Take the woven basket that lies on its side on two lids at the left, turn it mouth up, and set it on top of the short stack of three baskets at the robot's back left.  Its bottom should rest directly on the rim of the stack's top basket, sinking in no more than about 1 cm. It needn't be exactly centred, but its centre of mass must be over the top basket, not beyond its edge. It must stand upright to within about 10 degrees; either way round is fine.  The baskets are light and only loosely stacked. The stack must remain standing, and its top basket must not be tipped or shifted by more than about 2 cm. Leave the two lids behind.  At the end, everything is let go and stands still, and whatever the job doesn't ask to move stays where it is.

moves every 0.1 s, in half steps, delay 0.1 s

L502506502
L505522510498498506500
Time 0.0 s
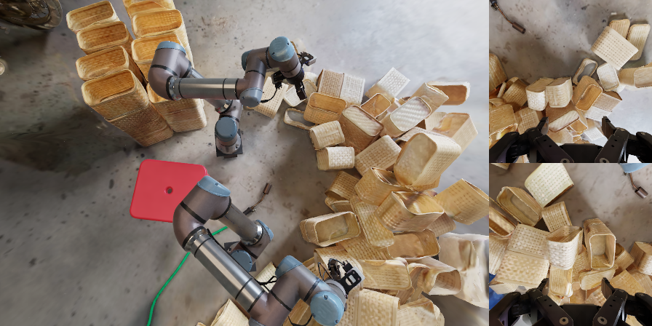C575 R589735201547588504488502599087 L567735397547588505487501599088

L511548521493496512500
L514580537489492519500
L517614555482488525500
L513646577476484531500
L506674597468482534500
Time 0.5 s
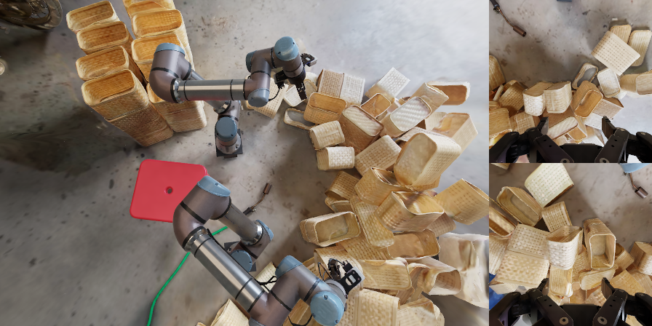C575 R589735201547588504488502599087 L569743401541591503484504599088

L493698618460478534500
L476716633450474531500
L475670607459478521500
L457678614453474517500
L436682620447468511500
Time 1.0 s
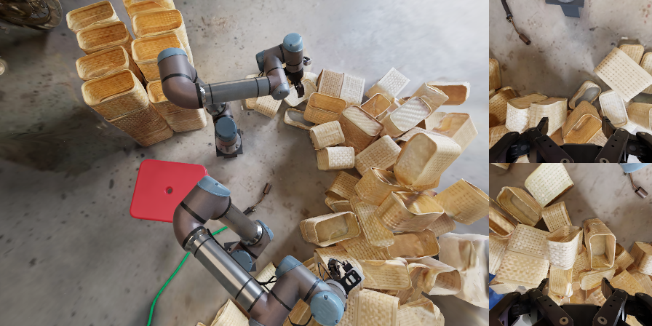C575 R589735201547588504488502599087 L568771417526596488472520594088

L414698631439462506500
L425658604450468503500
L407660604446464495500
L392658599445460486500
L374662598443452478500
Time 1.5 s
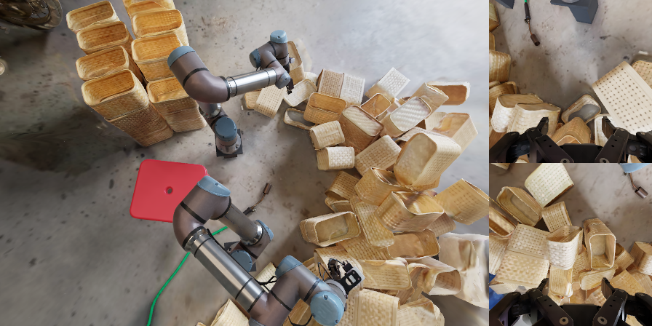C575 R589735201547588504488502599087 L557797434526590466456542579088

L360658593442446472500
L354646583446442467500
L357630571452442463500
L368610558460446463500
L383588545468450466500
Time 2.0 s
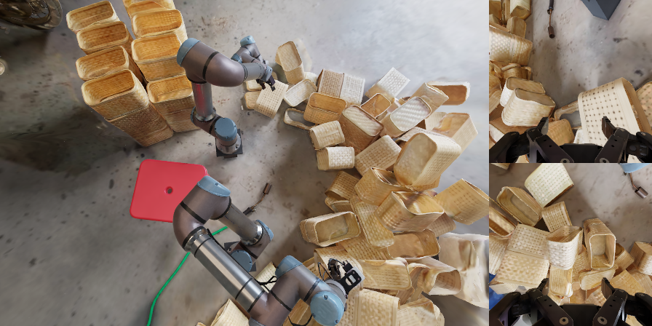C575 R589735201547588504488502599087 L537820448549573452446568550088

L404568532476458470500
L430548522483468477500
L455530513491480485500
L474516506495488492500
L486508503498494496500
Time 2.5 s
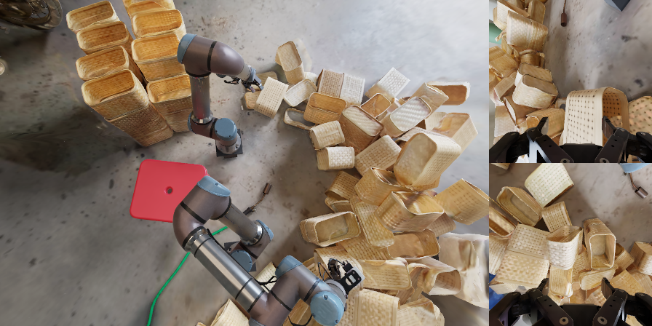C575 R589735201547588504488502599087 L524830453567559456449580530088

L494504502
hold
hold
hold
hold
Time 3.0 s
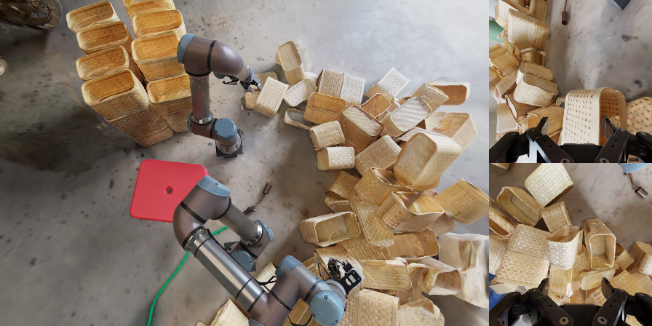C575 R589735201547588504488502599087 L523830453569558457449581529088

L502512496499502492500
L504522494499502486500
L507532490497504480500
L509538489498504476500
L509538489498504476500
L509540489498504474500
L509540489498504474500
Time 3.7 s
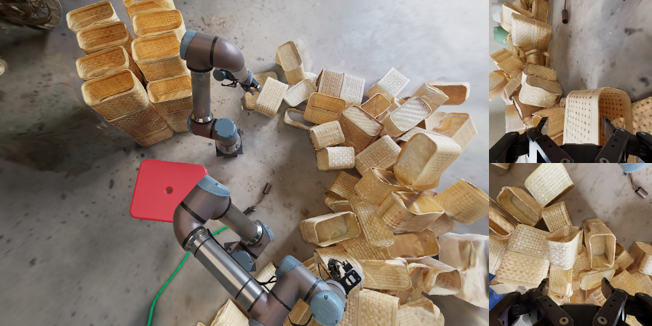C575 R589735201547588504488502599087 L524835451574551455458586529088

L509538489498504474500
L509536491498504474500
L509534491498504476500
L506528494497502480500
L506524494497502482500
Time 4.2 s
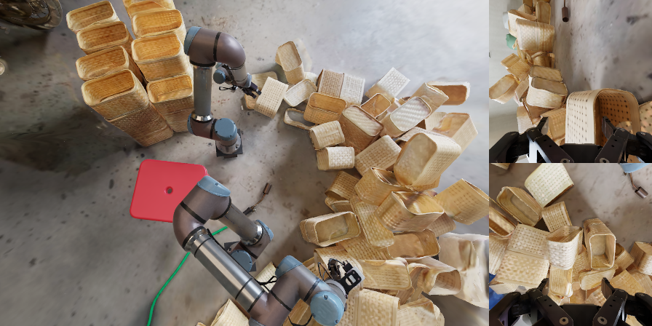C575 R589735201547588504488502599087 L525841449579540453471591528088

L506522496497502482500
L508520497497504482500
L508520497497504482500
L508518497497504484500
L506518496497504484500
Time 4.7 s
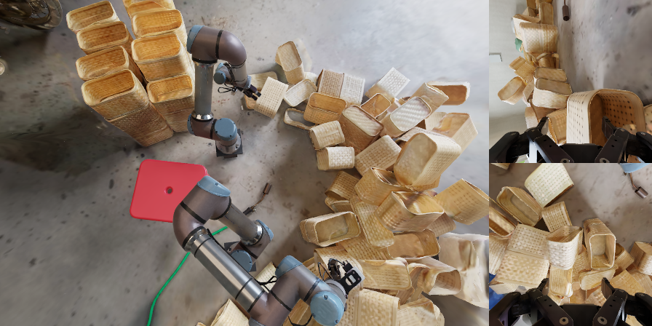C575 R589735201547588504488502599087 L526844449581531451480594527088

L506516496497502486500
L506514498497502488500
L504512498497502490500
L506510498497502490500
L506508498497502490500
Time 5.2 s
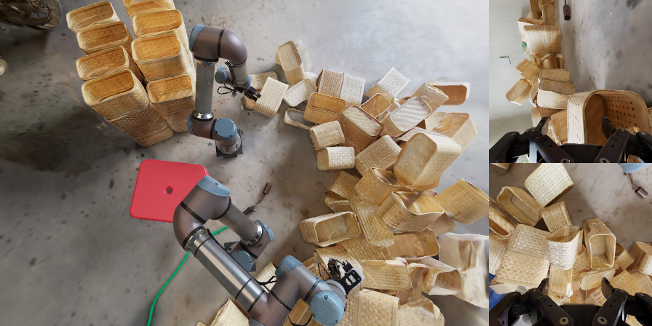C575 R589735201547588504488502599087 L527846448583525449487596525088

L506508500497502490500
L506506500497502490500
L506506500497502490500
L506506500497502490500
L506506500497502490500
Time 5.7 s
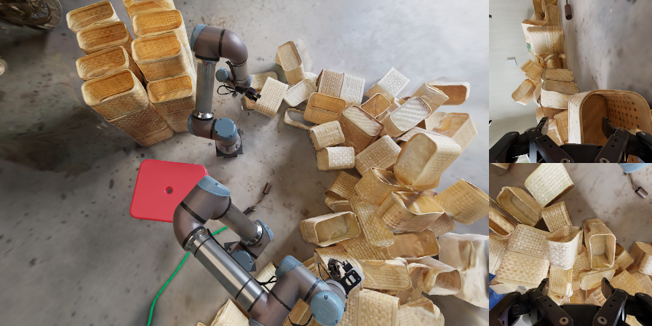C575 R589735201547588504488502599087 L527847448583519448492597524088

L506506500495502490500
L506506500495504490500
L506506500495504490500
L506504500497504492500
L506504500497502492500
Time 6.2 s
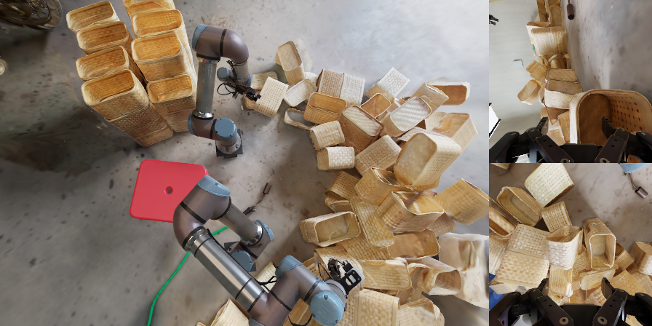C575 R589735201547588504488502599087 L528848448584513447498598521088

L506504500497502492500
L506504500498502494500
L504502500
hold
hold
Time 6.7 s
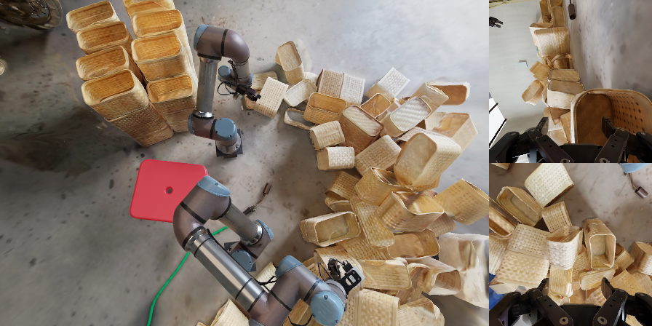C575 R589735201547588504488502599087 L529849447583510446502598520088

hold
hold
hold
L502500500500500500460
L500500500500500500460
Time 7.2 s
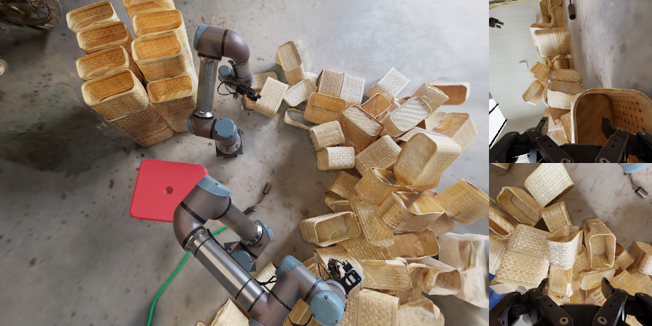C575 R589735201547588504488502599087 L529849448583509446502598520088

L500500500500500500460
hold
L500500500500500500460
L500500500500500500460
L500500500500500500460
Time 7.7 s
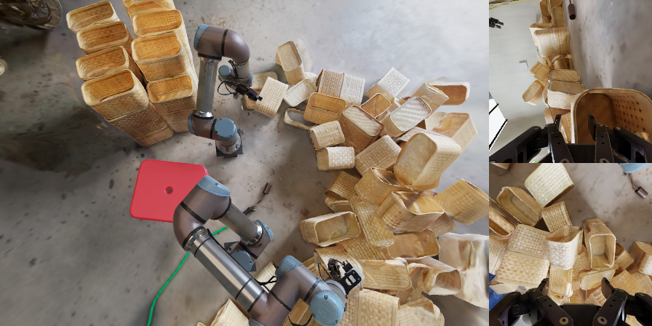C575 R589735201547588504488502599087 L529849448583509445502598520048

L500500500500500500460
L500500500500500500460
L500500500500500500472
L500500500500500500487
L500500500500500500493
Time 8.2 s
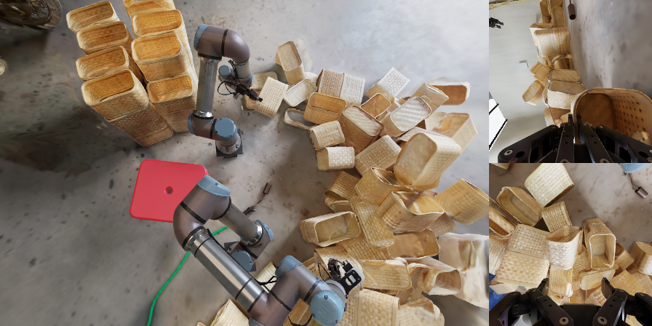C575 R589735201547588504488502599087 L529849448583509445502598520006

L500500500500500500495
L500500500500500500495
L500500500500500500495
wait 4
L498478500
L496456502
L492418501504502504495
L486388503509504511495
L478356505515508517495
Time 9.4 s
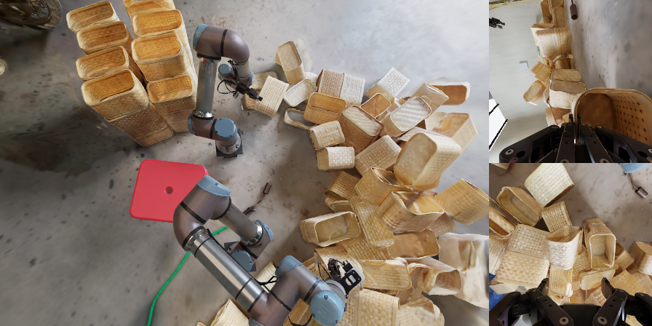C575 R589735201547588504488502599087 L529845448583510445502598520005

L470334504521510521495
L462320506524512526495
L468360502521510521495
L462356502521510523495
L454354503522512525495
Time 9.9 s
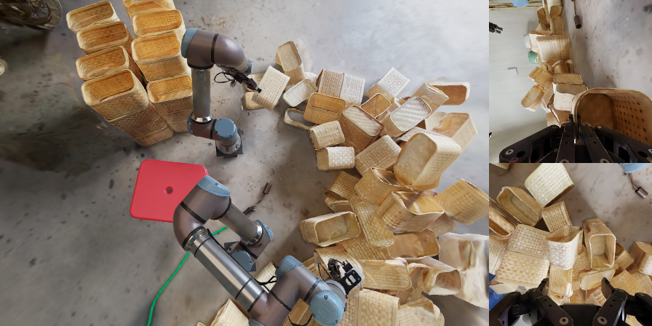C575 R589735201547588504488502599087 L525822449578524442493595530005

L446338505526514530495
L456370505523510523495
L447362507524512526495
L441356506526512528495
L431342508530516532495
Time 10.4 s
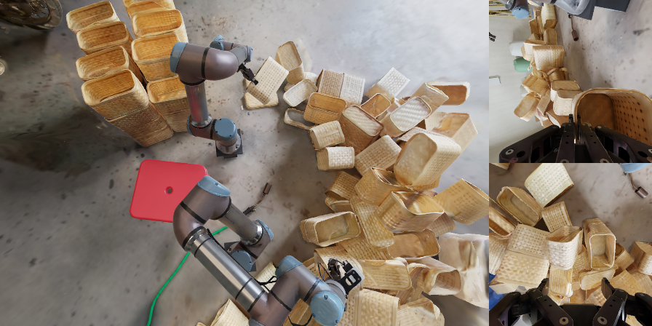C575 R589735201547588504488502599087 L518801449570540441483589542005

L444374504524512526495
L436366504526514528495
L430362504528514530495
L420346505532516534495
L434376504524512528495
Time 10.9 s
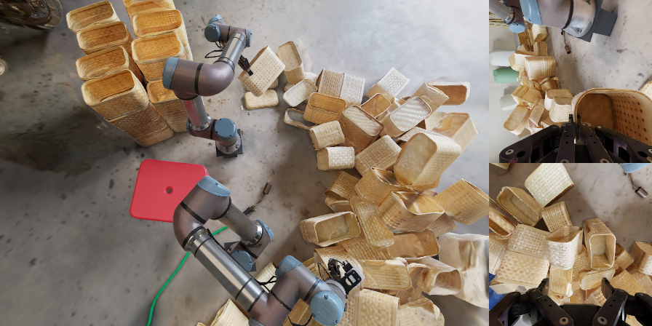C575 R589735201547588504488502599087 L509780451559558443474580555005

L428370503526514530495
L422364503528514530495
L410352504532516534495
L426380503526514528495
L420374501528514530495
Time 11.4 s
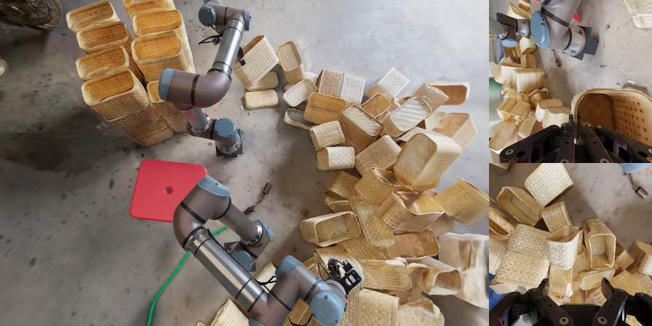C575 R589735201547588504488502599087 L498760451544574449468566568005

L414368501530516530495
L404354500532516534495
L422382499526514528495
L416376497528514530495
L410372496528516532495
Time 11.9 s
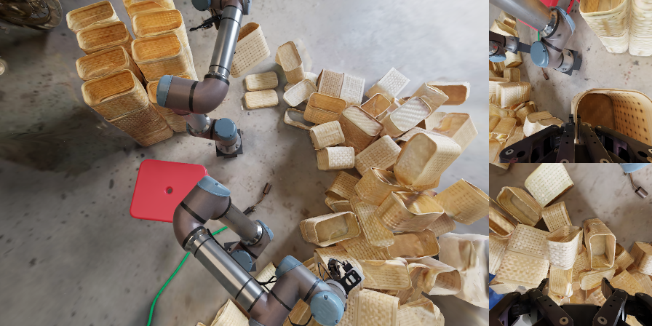C575 R589735201547588504488502599087 L485741452527587458464549579005

L398358494532516534495
L418386493526514528495
L410378492528514528495
L407374488528516530495
L395360485530516532495
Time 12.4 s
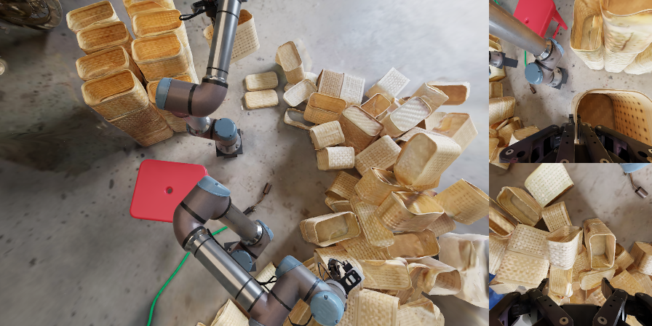C575 R589735201547588504488502599087 L472722451510595470465532588005

L415388487524514526495
L409382482526514528495
L403376480526514528495
L399374476526514530495
L398372471526514528495
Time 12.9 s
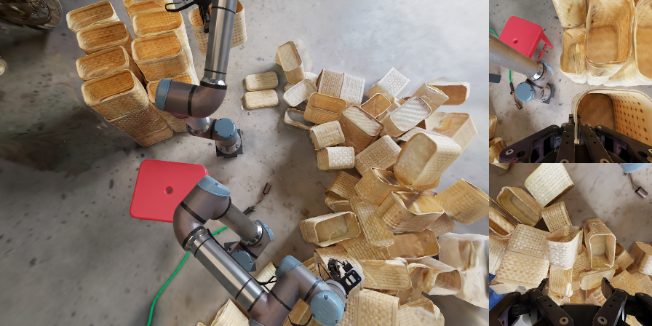C575 R589735201547588504488502599087 L458704450494598483468514594005

L410388472521510521495
L424404473515506515495
L447434481507504508495
L467458486504502504495
L481476491
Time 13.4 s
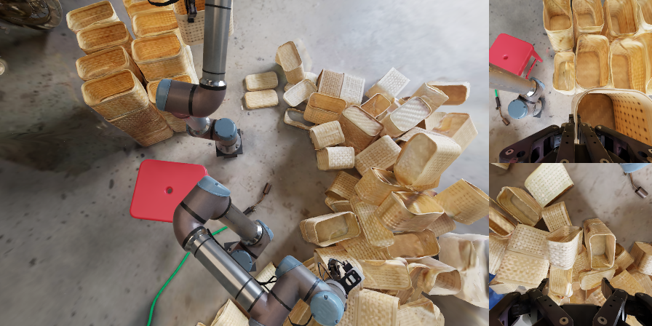C575 R589735201547588504488502599087 L446688446483598493472502596005

L490488495
L494494498
L496498498
hold
hold
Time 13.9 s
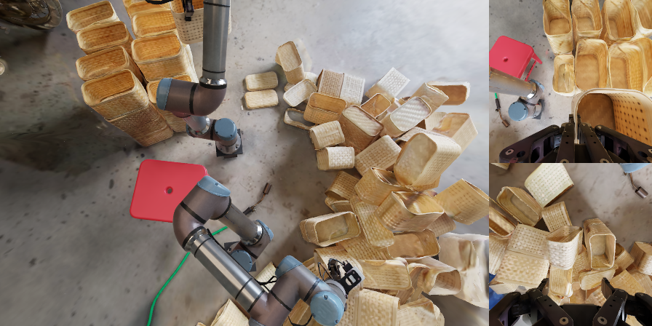C575 R589735201547588504488502599087 L444686445483598494473501596005

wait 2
R508488495
R529456478
R559414456
R590378432
R611360417
R616364413
R599390426
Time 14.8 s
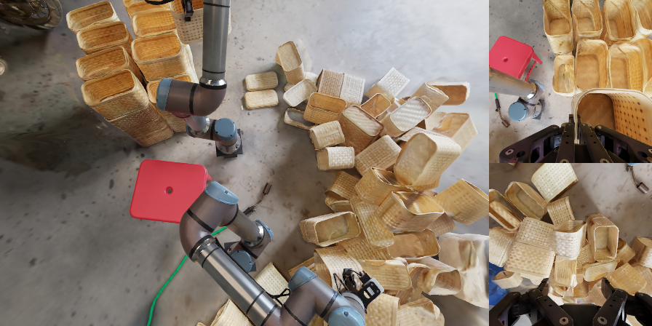C575 R598722194548588504488502599087 L444686445482598494473501596005

R572426446
R544456467
R523478483
R511490491
R504496496
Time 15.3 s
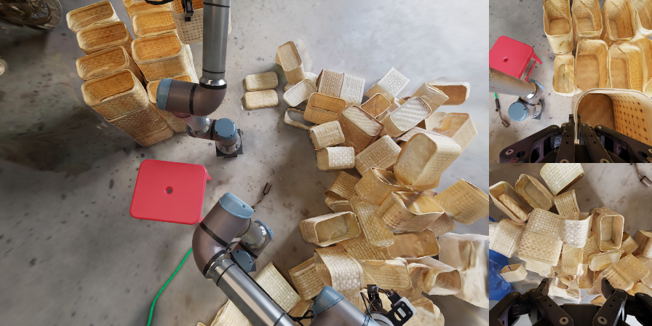C575 R608711186548588504488502599087 L444686445482598494473501596005

hold
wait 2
L492500496
L467500478502500498495
L433500452504500498495
L397500417506498496495
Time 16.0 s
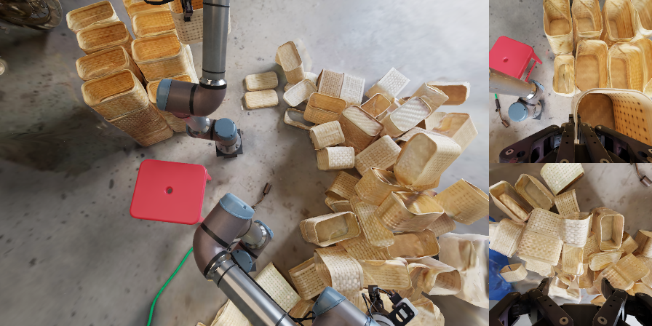C575 R609711186547588504488502599087 L442686444483598494473501596005

L367502381510498497495
L351504346512498497495
L349506318512500499495
L360508299512500503495
L383510292512500505495
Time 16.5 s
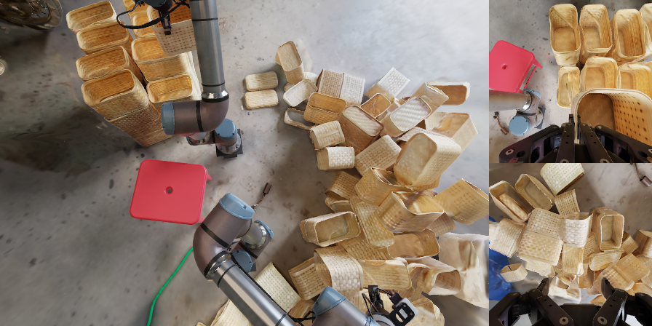C575 R609711186547588504488502599087 L423687427484599499472497596005

L408510302510500507495
L435510326509498509495
L458508365506498506495
L476506410504500506495
L487504447
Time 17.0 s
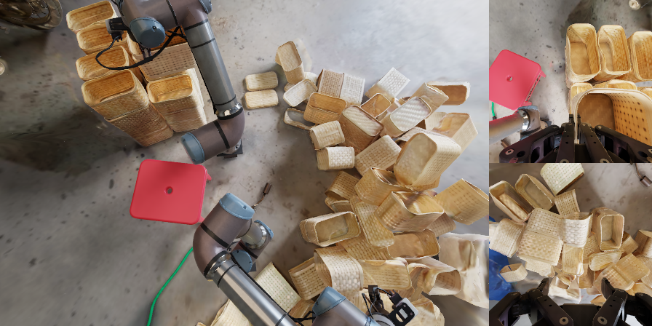C575 R609711186547588504488502599087 L409688399481598503472491596005

L494502474
L497502488
L498500494
hold
hold
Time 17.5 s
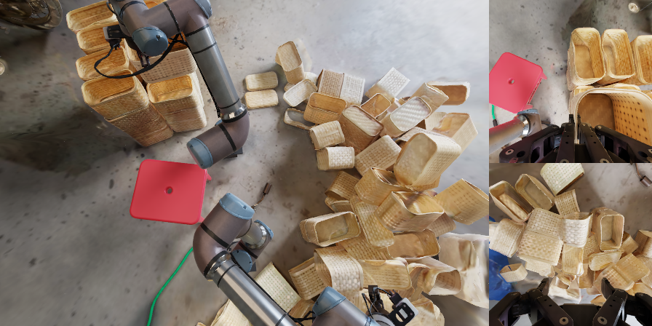C575 R609711186547588504488502599087 L408688395480598504472490596005

hold
L500510500
L496534508
L489572517
L484616525
L482660531
L482696529
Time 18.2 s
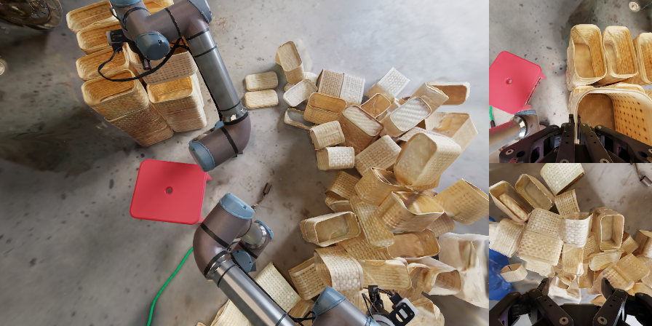C575 R609711186547588504488502599087 L407696396480598504472490596005

L484718525
L489722519
L493706512
L498664506
L500612502
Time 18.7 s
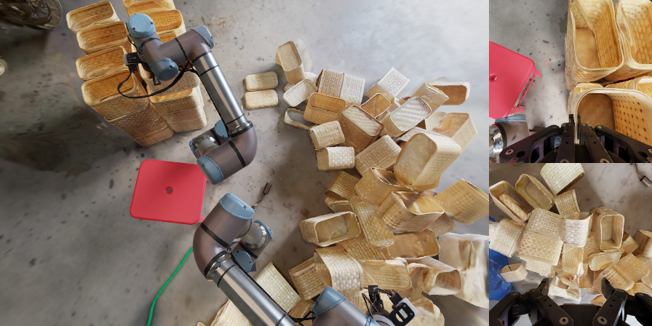C575 R609711186547588504488502599087 L405726400480598504472490596005

L500566500
L502534500
L500516500
L500508500
L500504500
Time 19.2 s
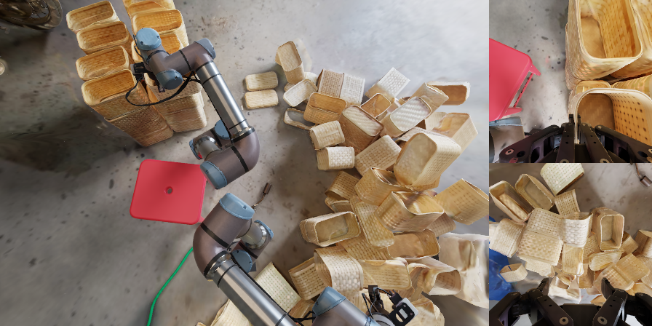C575 R609711186547588504488502599087 L405736400480598504472490596005

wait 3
L484500501
L452500499502500498495
L434500498
L442498498
L456498499
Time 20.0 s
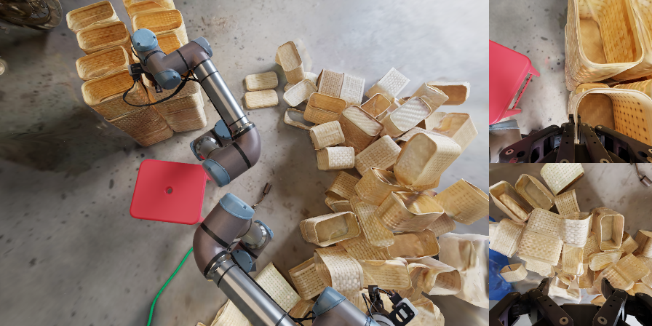C575 R609711186547588504488502599087 L401737400480598504472490596005

L474498498
L486498501
L494496502
L498496502
hold
